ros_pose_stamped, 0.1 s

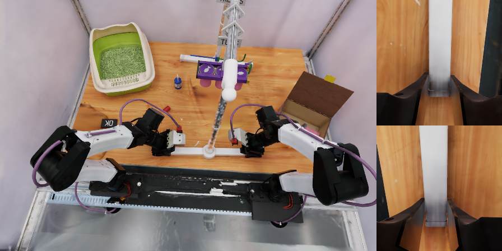R 162 -204 21, -2 49 -87, 100 5 0, 29. L 147 114 24, 4 -66 -75, -100 -5 -1, 31. Camera -193 27 921, 46 2 -89, 6 -100 1
right_pose: {position: {x: 0.1616, y: -0.2037, z: 0.0206}, orientation: {x: -0.668, y: -0.699, z: -0.175, w: 0.184}}
right_gripper: {position: 0.0286}
left_pose: {position: {x: 0.1472, y: 0.1138, z: 0.0240}, orientation: {x: 0.677, y: -0.646, z: 0.260, w: 0.239}}
left_gripper: {position: 0.0306}

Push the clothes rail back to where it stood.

right_pose: {position: {x: 0.1678, y: -0.1978, z: 0.0206}, orientation: {x: -0.660, y: -0.707, z: -0.172, w: 0.186}}
right_gripper: {position: 0.0127}
left_pose: {position: {x: 0.1432, y: 0.1196, z: 0.0240}, orientation: {x: 0.687, y: -0.635, z: 0.263, w: 0.235}}
left_gripper: {position: 0.0127}
